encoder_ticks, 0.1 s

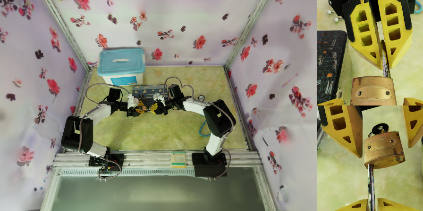R joints 32 102 58 -1 -61 -28, 269 33 136, -17 93 -34, 97 10 -21, 4. L joints -12 85 45 -13 64 52, 275 92 148, 7 -93 -36, -100 -7 -2, 39. Camera -165 -3 950, 50 -1 -87, -1 -100 0
2408,3214,2709,2042,1359,1727,4,1912,3016,2556,1905,2773,2638,39

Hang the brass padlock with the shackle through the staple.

2408,3214,2709,2042,1359,1727,0,1927,2993,2586,1786,2744,2699,39
